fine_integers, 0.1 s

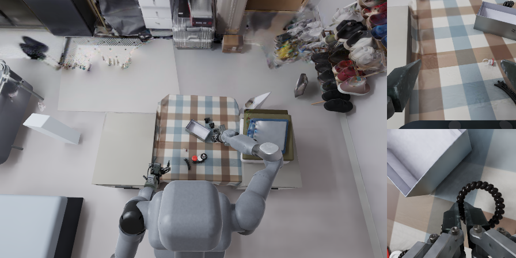R 515 -157 54, 19 29 -94, 34 -91 -21, 8. L 311 201 230, 82 -15 -55, -17 -99 1, 88. Camera 63 1 1528, 34 0 -94, 3 -100 1
51485,-15731,5419,-28232,-4687,-3507,844,31146,20068,23007,26796,-2169,14422,8820

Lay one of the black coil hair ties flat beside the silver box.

52804,-16831,4322,-28383,-2969,-3269,0,31146,20068,23007,26796,-2169,14422,8820
